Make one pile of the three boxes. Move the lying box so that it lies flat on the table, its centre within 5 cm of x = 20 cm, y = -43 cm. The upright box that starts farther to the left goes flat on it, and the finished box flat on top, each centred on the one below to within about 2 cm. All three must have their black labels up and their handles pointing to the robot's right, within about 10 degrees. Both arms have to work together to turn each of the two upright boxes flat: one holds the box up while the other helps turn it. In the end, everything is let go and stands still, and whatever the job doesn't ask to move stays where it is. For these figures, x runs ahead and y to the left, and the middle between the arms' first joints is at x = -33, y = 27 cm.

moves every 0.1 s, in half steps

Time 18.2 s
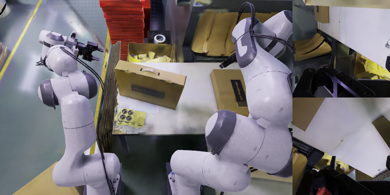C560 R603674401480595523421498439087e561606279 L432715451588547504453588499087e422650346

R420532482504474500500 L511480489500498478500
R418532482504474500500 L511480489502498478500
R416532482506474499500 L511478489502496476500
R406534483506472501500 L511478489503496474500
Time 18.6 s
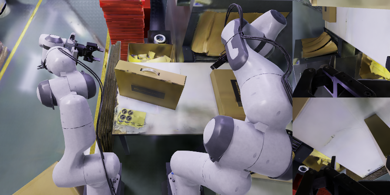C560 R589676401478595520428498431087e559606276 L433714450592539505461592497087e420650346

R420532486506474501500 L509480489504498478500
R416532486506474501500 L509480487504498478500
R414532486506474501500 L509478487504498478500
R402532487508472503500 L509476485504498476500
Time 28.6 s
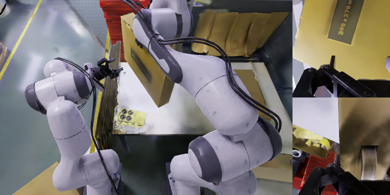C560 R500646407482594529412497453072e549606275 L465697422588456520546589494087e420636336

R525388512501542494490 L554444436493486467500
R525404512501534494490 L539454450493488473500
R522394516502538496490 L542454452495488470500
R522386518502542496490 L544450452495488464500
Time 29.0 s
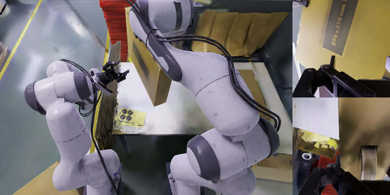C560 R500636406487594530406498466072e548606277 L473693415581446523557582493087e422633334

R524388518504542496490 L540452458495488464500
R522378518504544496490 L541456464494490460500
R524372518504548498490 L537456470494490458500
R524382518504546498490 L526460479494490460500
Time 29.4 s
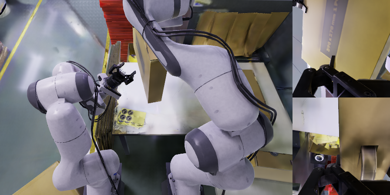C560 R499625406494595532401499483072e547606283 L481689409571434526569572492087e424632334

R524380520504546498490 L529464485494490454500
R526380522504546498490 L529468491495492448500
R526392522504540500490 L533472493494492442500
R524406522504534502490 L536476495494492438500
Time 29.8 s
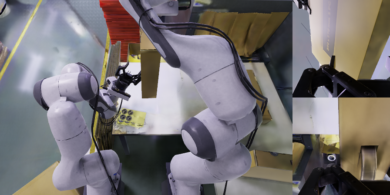C560 R500613407501595532400501499072e546608292 L489683406555421528583555490087e427636337

R522430520504526502490 L534478497492492438500
R522448516504520502490 L530478497492492438500
R521458512504514502490 L512486501496492454500
R523462508506512499490 L506488503496490456500
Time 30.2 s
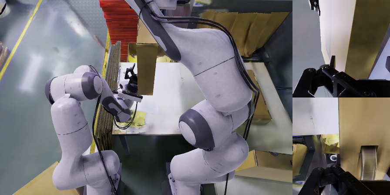C560 R499610409500595532400499504072e545609298 L497680404535412531594533488087e430642343

R524462504506512497490 L501488508496490460500
R524462502506512497490 L501488510496490460500
R520464500506510499490 L497492510497492468500
R512470501506506501490 L495494511497492470500
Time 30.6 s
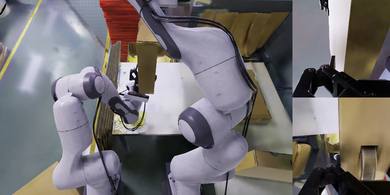C560 R502608409503595533400501508072e545610300 L501678404522408533597519488087e431647346

R508480501 L491496511499492474500
R504490502 L491496511499490474500
L495496509497490474500
L493498509498490478500
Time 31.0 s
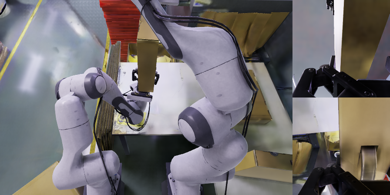C560 R503605409503594534400500509072e545610300 L503677403514407533599510488087e432650348

L493498509498492478500
L491498509498492478500
L487500509498490482500
L483502510499490486500
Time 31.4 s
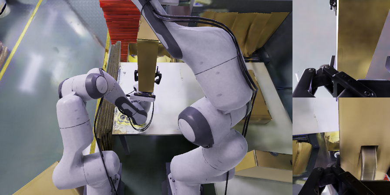C560 R503606409503594534400500509072e545610300 L505676403508406534599504488087e433653349

L481504510499490488500
L479504510499490490500
L479502510499492492500
L481502508499492492500
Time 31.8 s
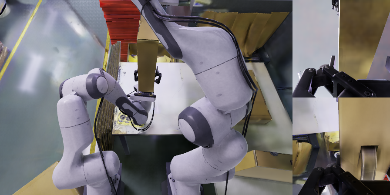C560 R503606409503594534400500509072e545610300 L503677404506406534599502489087e434654350

L485502508499494494500
L492502505500496496500
L496502502
hold
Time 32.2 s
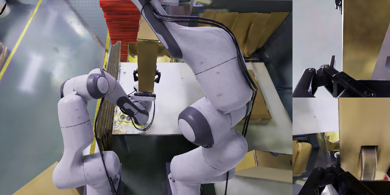C560 R503606409503594534400500509072e545610300 L502677404503406534600500492087e434654350

hold
hold
hold
hold
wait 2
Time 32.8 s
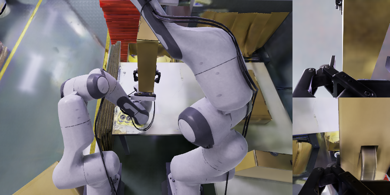C560 R502606409503594534400500509072e545610300 L502677404503406534600500492087e434655350

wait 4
L506498503
L513494507500500498500
L513484511
L513474513
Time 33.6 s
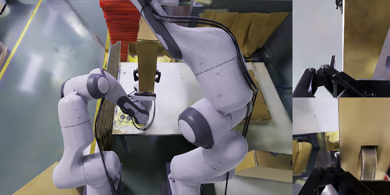C560 R503606409503594534400500509072e545610300 L502676405502406534600499492087e434654350

L512464517
L510456521
L510448523
L508444525
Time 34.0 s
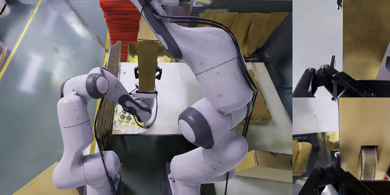C560 R503606409503594534400500509072e545610300 L503672406499406533600497493087e435653350

L506450522497502506500
L506458518497502506500
L507470513495502507500
L507480509495502507500
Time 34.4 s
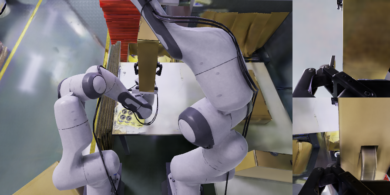C560 R503606409503594534400500509072e545610300 L503666409499405533600497493087e433650348

L509486505495502507460
L508488503495502507460
L506490503495502507460
L504490504494502505460
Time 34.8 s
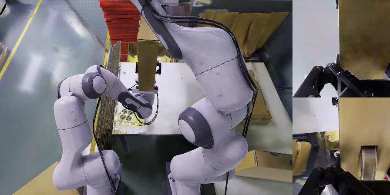C560 R503606409503594535400500509072e545610300 L503666409500406533600497493072e433650348

L504490502494502505460
L504490502494502505460
R506506497498500504490 L500494502497500508460
R510510497499500508490 L496500500499500512490
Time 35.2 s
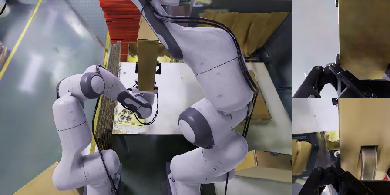C560 R503605410502594535400499509072e545609299 L503666410501406535600498493072e432648347

R526524496498500520490 L486510501500500524490
R538536494499500528490 L480520500501500534490
R551550491500500540490 L472530497504500544490
R561560484501500548490 L467534491505502552490
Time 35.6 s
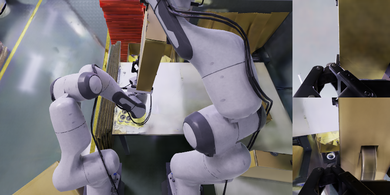C560 R509609412487593534402484507072e548607291 L500669412515408536599513494072e429644344

R566570478501500552490 L465534487505502556490
R568574473503500554490 L464532483506502558490
R548556473504500538490 L476522482506502542490
R544558474504500538490 L478518482506502542490
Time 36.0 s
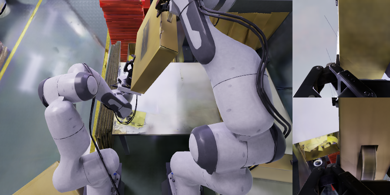C560 R517617411466587534408461507072e551606278 L495673412536414535593536494072e427637338

R544562476504500538490 L476518484506500544490
R534552481503498532490 L483516486505500536490
R537560484501498536490 L479514486506500540490
R537566486502498538490 L477514486506500544490
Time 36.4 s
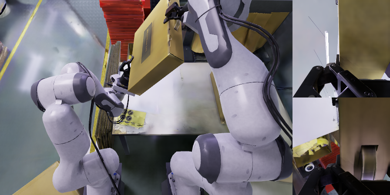C560 R524625410451579536416445507072e552606271 L492676411551421535585552495072e426631333

R529556487501498532490 L481510488505500536490
R531562487501498536490 L481508488506500540490
R533566487502496538490 L481506486506500544490
R525556488501496532490 L483504486506502538490
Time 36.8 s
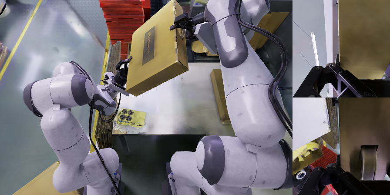C560 R531635409435567537430429506072e554606268 L489678411566434535572569495072e427624326

R525564490501496536490 L483502486506502542490
R525570492502496538490 L481502486506502544490
R519560492501496534490 L485502487506502538490
R522566494499496536490 L485500487506502542490
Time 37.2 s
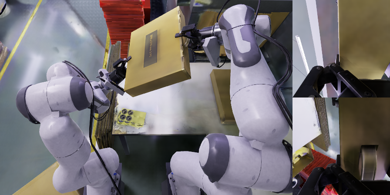C560 R536644408424553538444417504072e556606268 L487679411577447535558581497072e428619318

R522572496500494540490 L487498487504502544490
R516562498499494534490 L487498487506502538490
R514570503500492538490 L489496487504502542490
R514574503500492540490 L489496487504502544490
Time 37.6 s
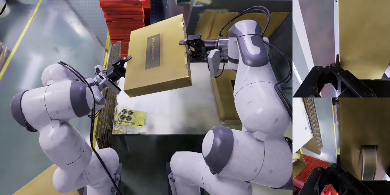C560 R540653408417540538458409503072e558606270 L486679411584459536544590498072e430614311

R511564505499492536490 L491496489504504540490
R511572505500492538490 L493494489504504542490
R511576505500492542490 L495494488504504546490
R509564505499492536490 L497494488504504540490
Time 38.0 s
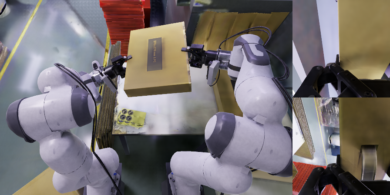C560 R543664408410523538476403502072e561606278 L485679411590476536527596498072e434610303

R507568505499492536490 L501494488504504540490
R507568505502492538490 L503492490504504542490
R507558505501492532490 L505494489503504536490
R505548506501492528490 L507494491503506532490
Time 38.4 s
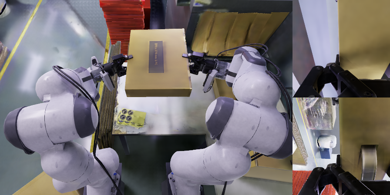C560 R545675408407505537495400502072e564607290 L485679410593493537508600499072e437608294

R503528506502494518516 L507496491502506522490
R501512506501494510516 L505496493503506514490
R501502506500494504516 L505496493503506508490
R500496504498494504510 L505492493502508504490
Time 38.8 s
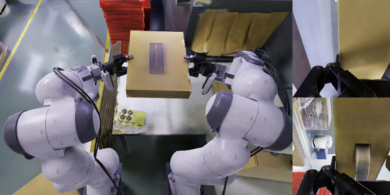C560 R546678408407501537499400500087e565608295 L485680410593499538501600499072e439607290

R504496504498494504500 L509488493502508502490
R510496503496492504500 L509488493502508502490
R524496502497492506500 L508490495502508502490
R536496501497492506500 L506492497502506500490
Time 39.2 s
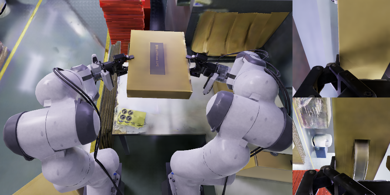C560 R548677408408501538499400500087e565608295 L486679409593500536500600500072e439607290

R548498497496490504500 L502496500
R550500493496488504500
R543502490496488502500
R527510489494486503500 L499496506
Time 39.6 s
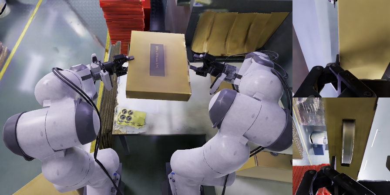C560 R557675408409499540500400498087e567609296 L486679408594502534498600500072e439607290

R513518489492486503500 L503492508
R503520488490484503500 L507490507
R501522488490484503500 L507490507
R501520488492484503500 L507488507
